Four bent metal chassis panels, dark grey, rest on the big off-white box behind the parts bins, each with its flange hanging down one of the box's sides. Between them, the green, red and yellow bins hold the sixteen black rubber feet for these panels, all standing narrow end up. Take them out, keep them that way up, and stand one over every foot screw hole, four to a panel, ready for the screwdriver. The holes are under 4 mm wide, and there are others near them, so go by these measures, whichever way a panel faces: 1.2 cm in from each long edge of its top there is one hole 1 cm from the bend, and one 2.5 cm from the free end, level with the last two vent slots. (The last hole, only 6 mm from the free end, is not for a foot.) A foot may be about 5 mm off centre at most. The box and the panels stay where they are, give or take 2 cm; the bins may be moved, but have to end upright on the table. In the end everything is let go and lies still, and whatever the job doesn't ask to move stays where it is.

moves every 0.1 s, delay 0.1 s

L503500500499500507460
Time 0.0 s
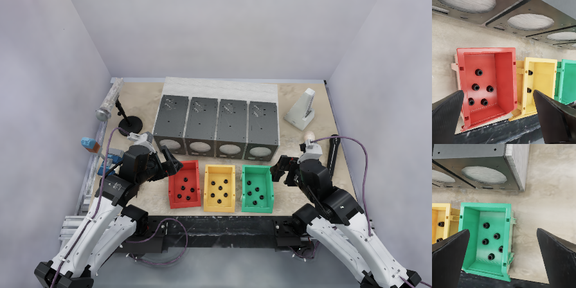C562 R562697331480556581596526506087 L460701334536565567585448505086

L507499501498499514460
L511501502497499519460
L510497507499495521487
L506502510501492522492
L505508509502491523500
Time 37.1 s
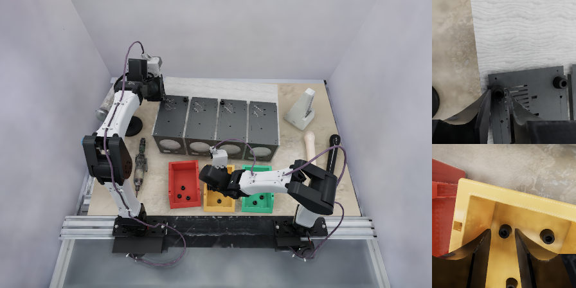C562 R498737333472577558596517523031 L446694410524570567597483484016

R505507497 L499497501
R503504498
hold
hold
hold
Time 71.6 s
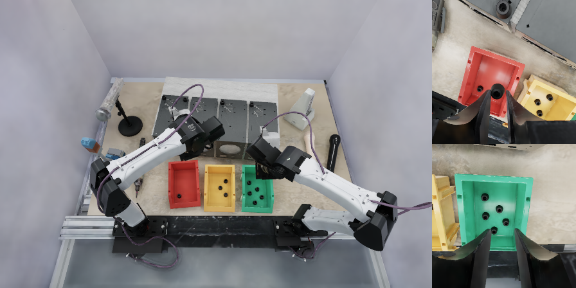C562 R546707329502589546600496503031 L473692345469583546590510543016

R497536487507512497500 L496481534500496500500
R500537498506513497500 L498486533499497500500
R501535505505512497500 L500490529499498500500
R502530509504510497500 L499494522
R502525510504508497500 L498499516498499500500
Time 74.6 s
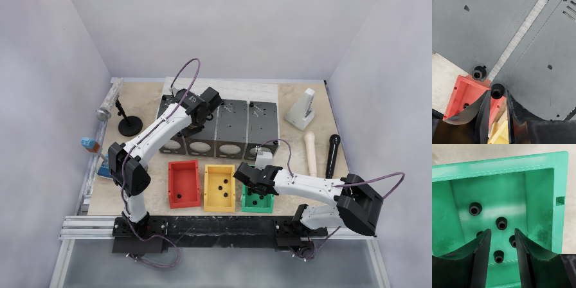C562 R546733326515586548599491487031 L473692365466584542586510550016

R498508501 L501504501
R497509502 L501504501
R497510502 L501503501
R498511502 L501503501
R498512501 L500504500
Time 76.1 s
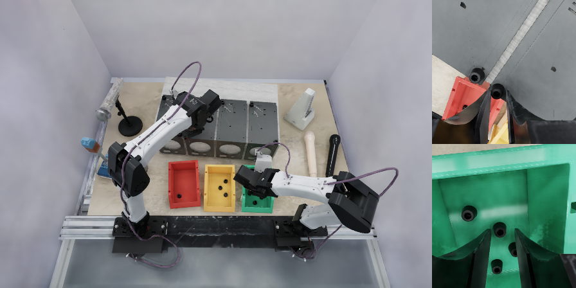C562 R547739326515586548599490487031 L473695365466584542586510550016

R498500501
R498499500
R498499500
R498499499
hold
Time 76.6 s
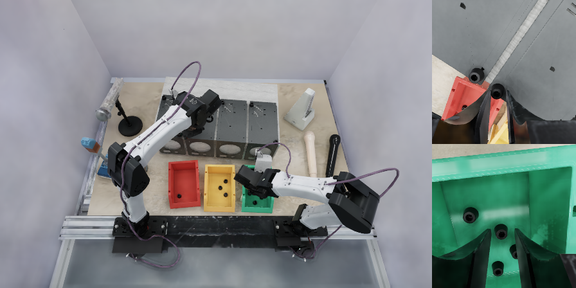C562 R546739326514586549599491488031 L473694365466584542586509550016

hold
hold
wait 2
R500500499500500500480 L500500500500500500515
R500500499500500500480 L500499500500500500515
R500500499500500500486 L500499500500500500513
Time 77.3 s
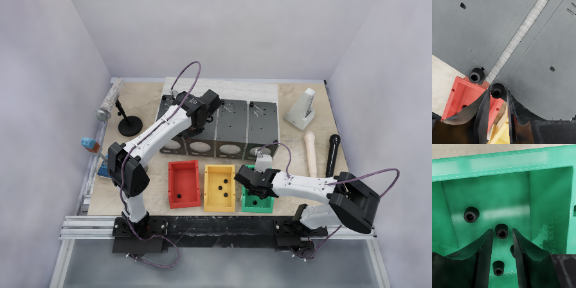C562 R546739326513586549599492488021 L473694365466584542586509550024

R501499499500500499495
R500491498 L501493499
R500483497501500500500 L503486498500501500500
R499470497502500500506 L508479493501503500500
R497458498504499501500 L513475488501505500500
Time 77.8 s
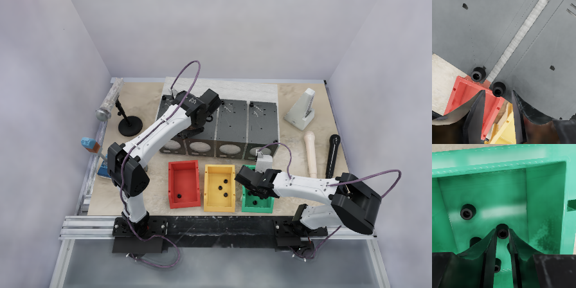C562 R547737325514586548599491488016 L473692365467584543586509550030

R496450502506499501500 L515482482500507501500
R501448503506499499500 L517487478500508502500
R506451505506500497500 L514492479500507502500
R510452511506500495500 L514492480501507501500
R511452516505499495500 L513492481503506500500
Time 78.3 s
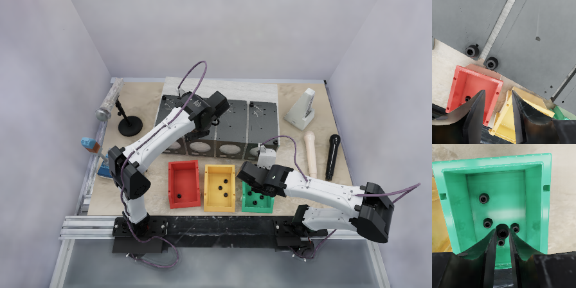C562 R545721325508585552600496491016 L479687358471584546591509541030

R512451521505499495500 L513494480503507500500
R512451527504498495500 L513500479504507500500
R512453529503497495500 L513505479504508500500
R511457529502496495500 L515508482504508499500
R510461530500495495500 L518509485506509497500
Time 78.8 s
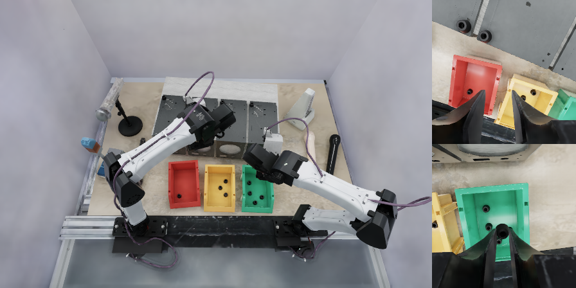C562 R547704333509582556599496490016 L484686349477583550595508531030

R507465530498494495500 L520510486507510496500
R505470528497494496500 L519510488506509496500
R504472530497493497500 L522512486507511495500
R504472532497493498500 L524515485507512495500
R504474537498493498500 L525521482508514495500
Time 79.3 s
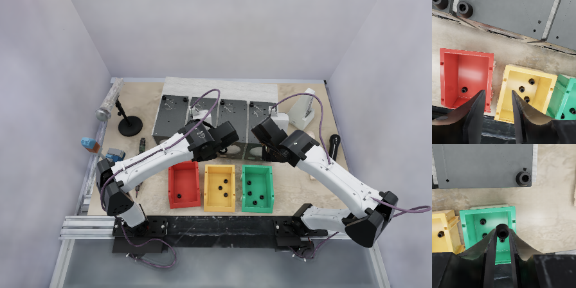C562 R551692344510582556599493492016 L489690341486582556598503519030

R504475539498493499500 L527521482508515494500
R503480540498492499500 L528522484508514493500
R503482542498492499500 L529521485508514493500
R503486544499492500500 L529522486507513492500
R503489545499492500500 L529524486507513492500
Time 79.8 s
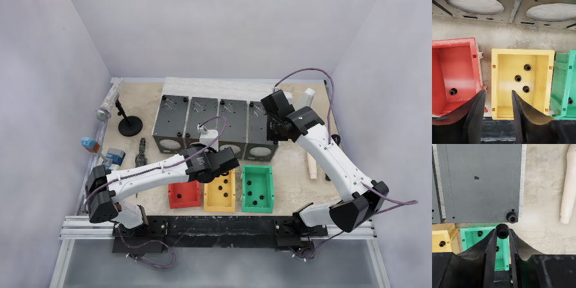C562 R554684359509584554600492495016 L494700331501579561600498501030

R503492546499493500500 L528525487507512492500
R502492549500493501500 L529525487507511492500
R502494550500493501500 L529526489506510492500
R503495549501493501500 L529527490506510491500
R503497549501493501500 L527528491505509491500
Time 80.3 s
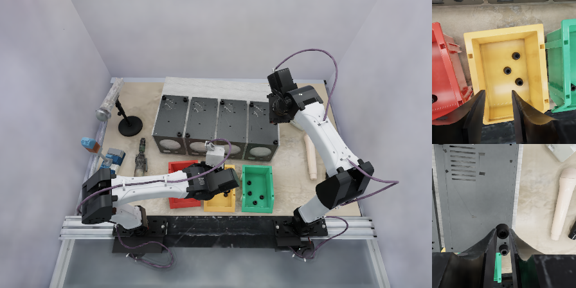C562 R558683375508585551600491500016 L500712324514576563599493486030

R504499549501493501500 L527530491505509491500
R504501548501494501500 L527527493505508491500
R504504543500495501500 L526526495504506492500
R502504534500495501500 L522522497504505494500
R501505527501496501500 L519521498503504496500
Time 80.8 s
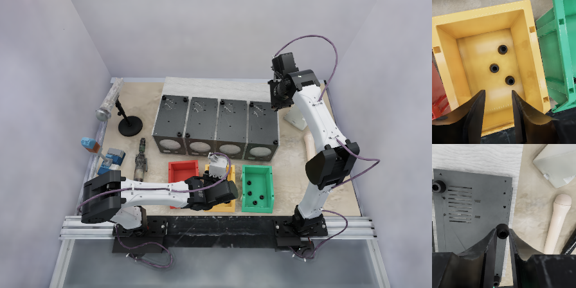C562 R560685392506586550599491505016 L505722321525573564596487477030

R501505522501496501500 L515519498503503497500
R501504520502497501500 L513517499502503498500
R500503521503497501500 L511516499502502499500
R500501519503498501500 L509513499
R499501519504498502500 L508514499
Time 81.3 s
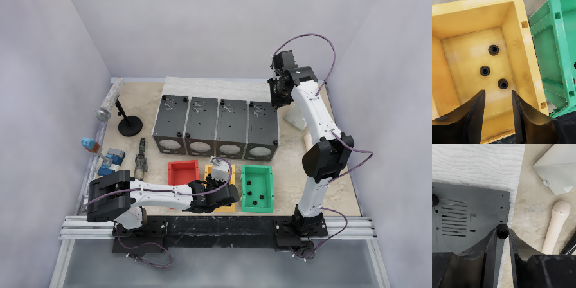C562 R562689395505588548599490508016 L508727320529571564595484475030

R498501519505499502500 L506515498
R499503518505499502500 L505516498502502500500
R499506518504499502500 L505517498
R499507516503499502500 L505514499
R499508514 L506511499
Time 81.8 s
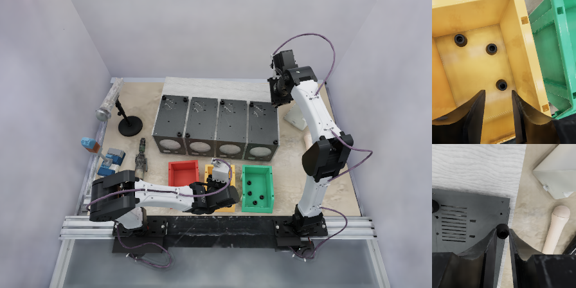C562 R562689398504587549599491508016 L509729320530571564595483474030

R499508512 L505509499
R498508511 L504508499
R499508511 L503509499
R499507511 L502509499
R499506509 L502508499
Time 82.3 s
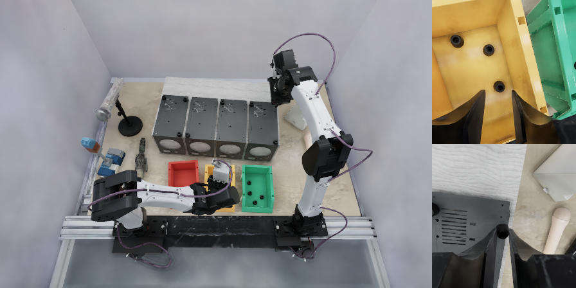C562 R562690399503587550599491508016 L510730320531570564595482474030

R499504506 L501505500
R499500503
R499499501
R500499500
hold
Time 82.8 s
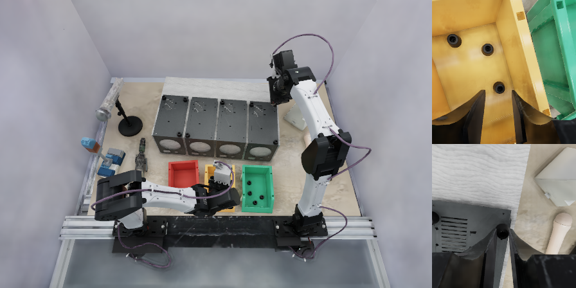C562 R561691401502586551599492509016 L510732320531570565595483473030

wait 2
R500502500 L502505500
R500504501 L503509500
R500505501 L504510500
R500505501 L504509500
R501505501 L504506500
R501504500 L504506500
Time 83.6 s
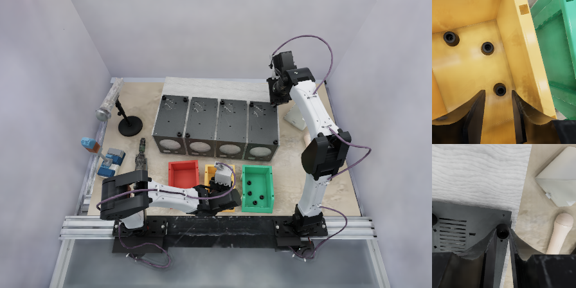C562 R561693401502587550599492509016 L511735320530570565595485473030

L504506500
L502506499
R500496501 L501506499
R500496501 L501504499
R500496501 L502501499
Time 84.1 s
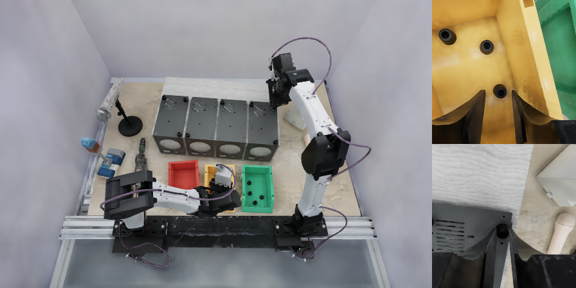C562 R561695401503587549599492509016 L511738320530570565595484473030

R500496501
R500496501
R500496501
R500496501
R500496501
R500497500
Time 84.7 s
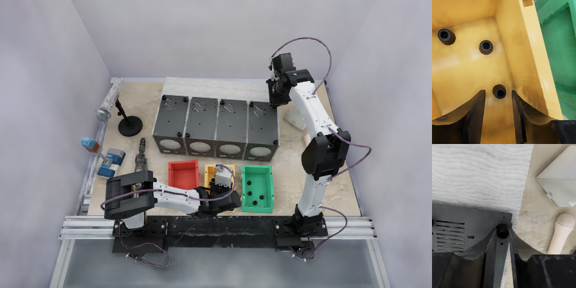C562 R561695401503587550599492509016 L511738320530570565595484473030

R500497498
R501498497
R501498497
R501498497
R500498497
R500498497
R500499497
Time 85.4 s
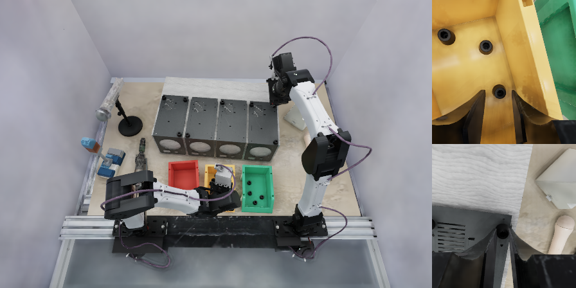C562 R561694402502586551599492509016 L511738320530570565595484473030

R500500497
R500500498
hold
hold
hold
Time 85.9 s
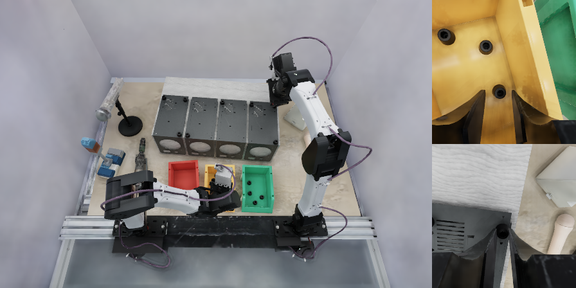C562 R562694401503586550599492509016 L511738320530570565595484473030

hold
hold
hold
R500499501501500500516 L500500500499500500480
R500499501501500500516 L500500500499500500480
R500498501501500500513 L500499500499500500486
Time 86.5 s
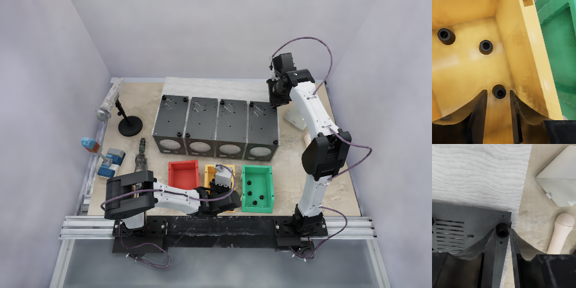C562 R562694401503587550599492509025 L511738320530570565595484473021

R500498501 L500498500500500500495
R498491498 L499490499500500501495
R497484494501501499500 L497482499500500501495
R493477483501503498500 L494468499500500502505
R491473473502505497500 L493454500500500502500
R490478467502506496500 L493444504
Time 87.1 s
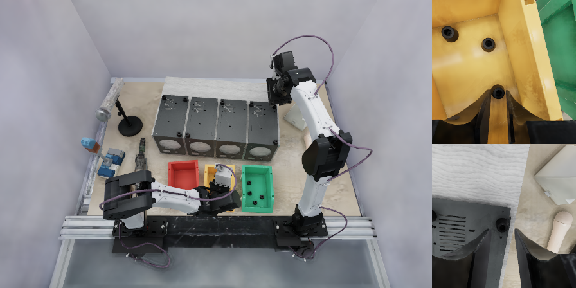C562 R561691399503586551599492509031 L510736319528571564595486473016

R492485465501507496500 L490442507501501502500
R496497466499509495500 L484449508501502504500
R499508467496510494500 L481454514500504506500
R498512468496510494500 L481456521500505507500
R498511468497509494500 L483455526500506506500
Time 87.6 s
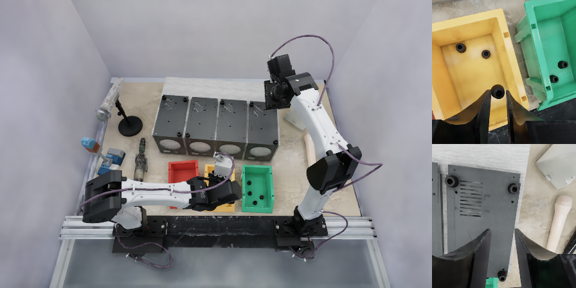C562 R556682387507584554599489504031 L510717321531571564595484472016

R501508477498508495500 L487466518501506505500
R501506476499508495500 L489468519500508504500
R501507475499509495500 L490469523500510504500
R499510471498509494500 L491465528500509503500
R497510466498509494500 L494461533501510501500
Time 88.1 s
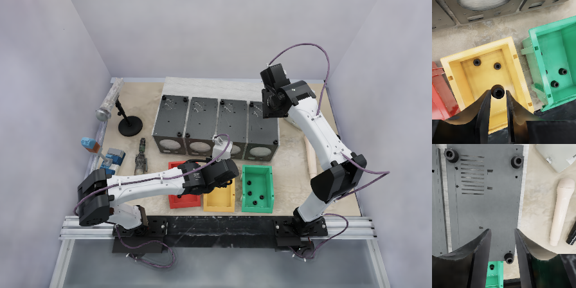C562 R554682377511583554599487499031 L507706330530573561594487469016

R498510463498510493500 L495462531501512501500
R501511468498510493500 L495470525501511501500
R501513466498511493500 L496472526501512501500
R501515463499511493500 L497475528500513502500
R500519457499512492500 L497474534499513503500
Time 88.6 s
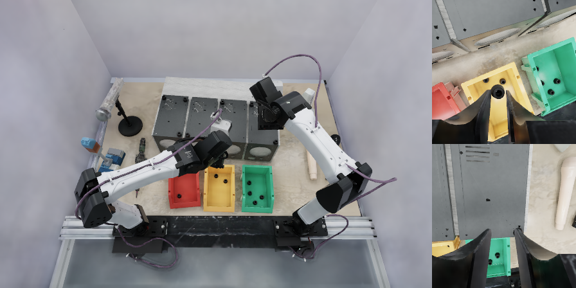C562 R549682365516583554599485494031 L506694342536573558591485462016

R499520455500511492500 L497473538500513502500
R501522457500512491500 L498475537500514502500
R503525459501513491500 L497478535499515502500
R504529461501513491500 L498480536499516502500
R504531462502512491500 L498481537499516501500
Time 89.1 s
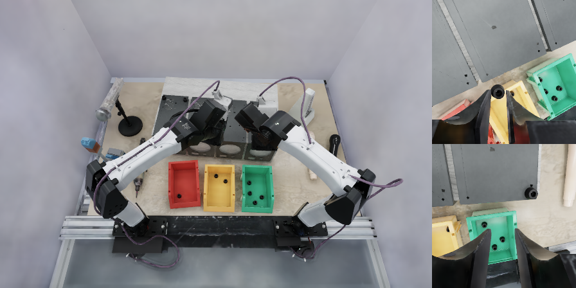C562 R545688348522583552598482489031 L505686359541574553587485454016

R505532464503511492500 L498484537499516501500
R506532467504511492500 L497485537500516501500
R507534469505510493500 L497488538500516500500
R508535471505509493500 L496490538500516500500
R509538474506508493500 L496492538500515500500
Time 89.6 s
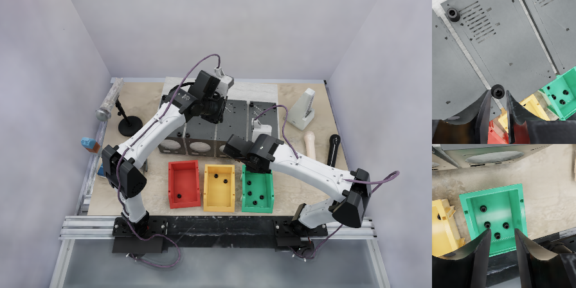C562 R542699333528582550596479482031 L505681376547575546581484444016

R509539477506508494500 L495494538501515500500
R509540481507507495500 L494497536501515499500
R509541484508506496500 L493500536502515499500
R510541488508505496500 L491504533503514498500
R510538492508505496500 L491506528503513498500
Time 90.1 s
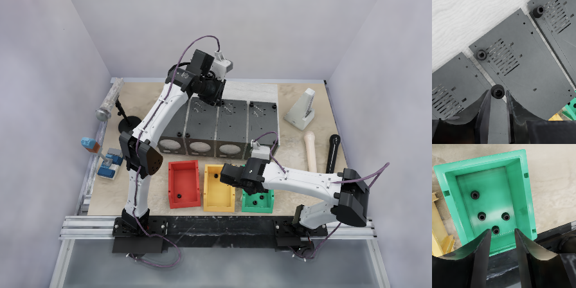C562 R543714321532581550595477478031 L504681395553574541574484435016

R510531496508504496500 L492506520503512498500
R510527499507503495500 L495503516504510497500
R511525500506502493500 L497503512504509496500
R512523501505502492500 L497502510504508496500
R513521501505501492500 L498504511504507496500
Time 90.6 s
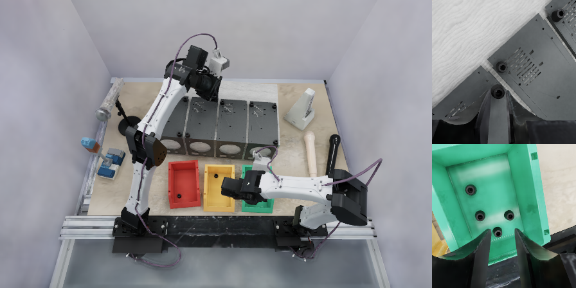C562 R544724318531580551594480473031 L501686402557574537569483429016

R512516502505501492500 L499503510504505497500
R513514502504501492500 L500504509504505497500
R513513503504500491500 L501505508504504497500
R515515502504500491500 L501506507504504497500
R517515501504500490500 L500503507505504497500
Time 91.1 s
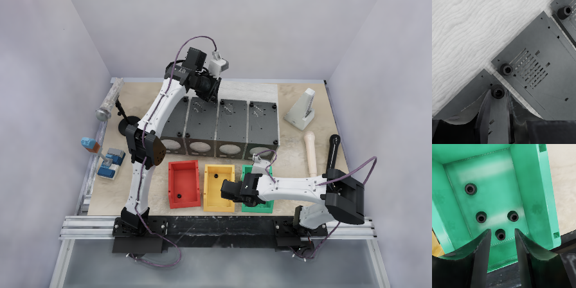C562 R544728317531580552594482472031 L501691403558573535567482428016

R516514502504500490500 L499494507506504496500
R515510502504500490500 L499486507507504496500
R515508503504500491500 L499486507507503496500
R515506503504499491500 L499486506507503497500
R516506503504499490500 L498487505506503497500
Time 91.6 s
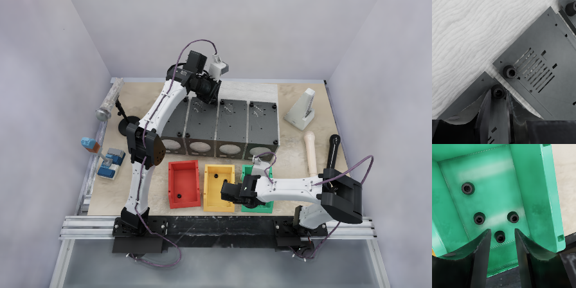C562 R544731317531580552594481471031 L501694404559573534566481427016

R515505503504499490500 L498486504506503497500
R515505503504499490500 L498486503506502497500
R514504502503500491500 L498487502505501498500
R511502502502500494500 L499487502504501499500
R508500501501500496500 L500488501503500499500
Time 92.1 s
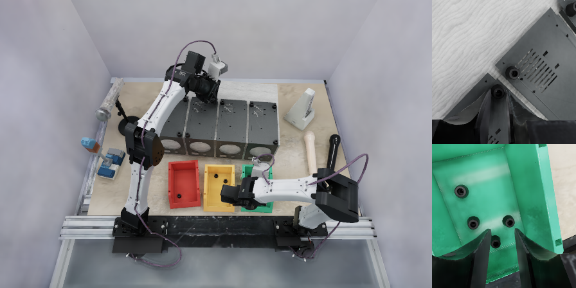C562 R546732318535576554593477471031 L501693405560571535564483425016

R505498500 L501491500
R504499499 L501492499
R502499499 L501493499
L501494500
L501496500
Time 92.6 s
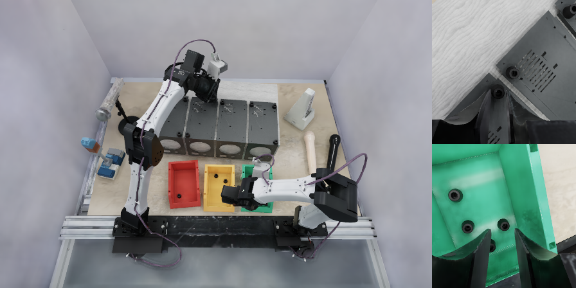C562 R548732318538575555592475471031 L500692405561570537564484425016

L501498500
L500501499
L500503498
L500503498
L500503498
L500503498
L500503498
L500503498
L500503499
L500503499
L500503499
R500505500 L500506500
R500509501 L501508500
R500510500 L501508501
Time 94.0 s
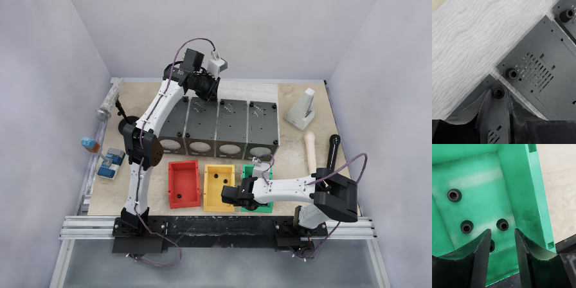C562 R548732318538575555592475471031 L501690406561569538564484425016

R501512500 L500509500
R502513499 L500509501
R502514499 L500510500
R502512499 L501506501
R502511499 L502501503
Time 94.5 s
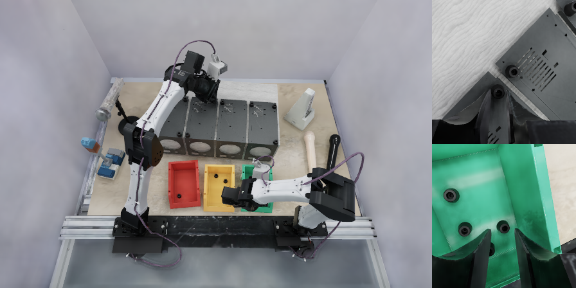C562 R549735318538574555592474471031 L500693405560571535564483425016

R502511498 L502497504503500499500
R502509498 L502497504503500499500
R501508498 L502497504503500499500
R500506499 L502497504
R501505499 L501498504
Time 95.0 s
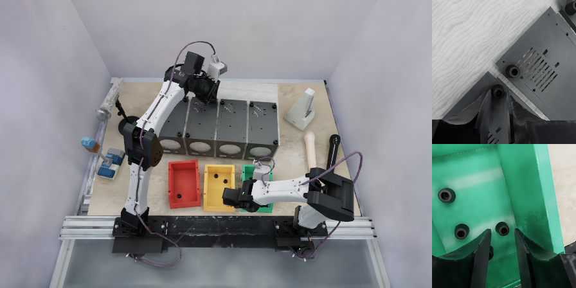C562 R549737318538575555592474471031 L500693405561571536564483425016

R501505499 L500500502
R501504499 L500502501
R501503499 L500502500
R500502499
hold
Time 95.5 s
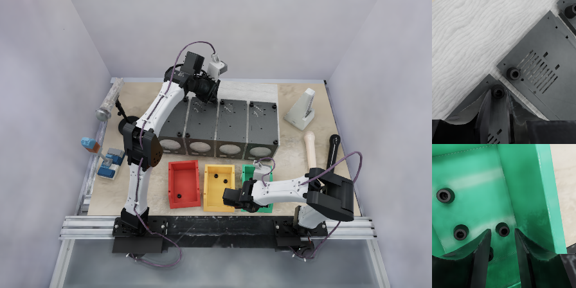C562 R549738318538575555592475471031 L501693405561570537564484425016

hold
hold
hold
hold
R501500499500500500480 L500500500500500500517
R501500500500500500480 L500500500500500500518
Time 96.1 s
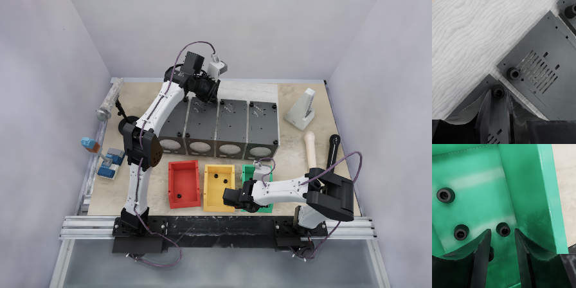C562 R549738317537575555592475471029 L501693405561570537564484425017

R501500500500500500486 L500500500500500500514
R500499500 L500499500
R498491500 L499491500
R497484500500498501500 L498483500
R494471501500496501506 L497472492500496501500
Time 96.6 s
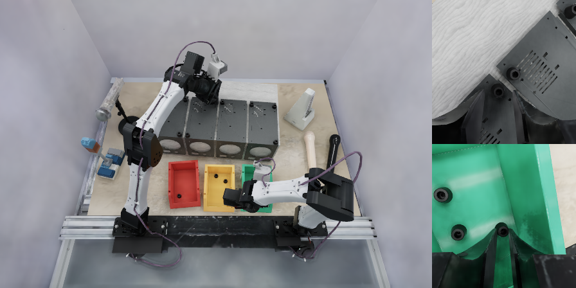C562 R550738317538575555592474471016 L501692406561569538564484425033

R490459503501494502500 L496471484499492502500
R486450507501491503500 L494487473496488504500
R487447509501488501500 L492489466497486504500
R492451510501488499500 L493490466498487503500
R494452516501487497500 L495490473502486501500
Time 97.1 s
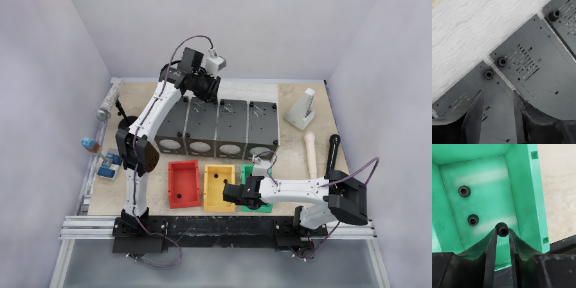C562 R545726318530577557595479478016 L499682398556570543571486431033

R495452521502486497500 L495494479504485501500
R495451526502486497500 L494503480503484501500
R496450530503485497500 L495504480504484501500
R497450534504485497500 L496503480505484501500
R498453533504485496500 L495503482505484501500
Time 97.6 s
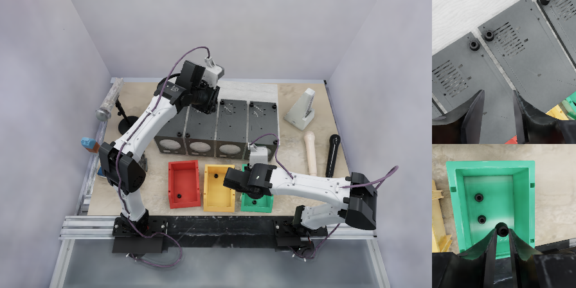C562 R543712325522578559597478493016 L497679385548570553580490441033

R498453535504484497500 L496503481506484501500
R496453537504483498500 L496506480505483501500
R496457535504485499500 L495508482505484501500
R491458537504483501500 L496510478505482502500
R488458538504482502500 L496512476505481502500
